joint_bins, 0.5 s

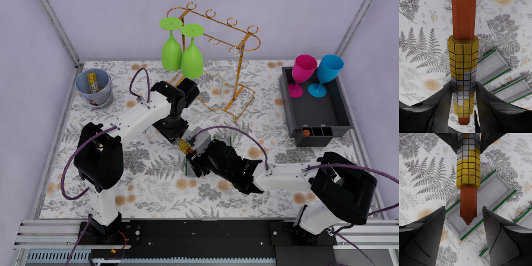R joints 60 87 37 23 10 5, 228 39 96, 59 68 -44, 76 -65 1, 49. L joints -36 107 92 -72 -14 -83, 295 105 106, 18 19 -97, 74 -67 1, 30. Camera -173 11 945, 50 1 -86, 1 -100 -1

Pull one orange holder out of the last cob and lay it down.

128 128 127 131 128 128 140 128 128 128 128 128 128 43
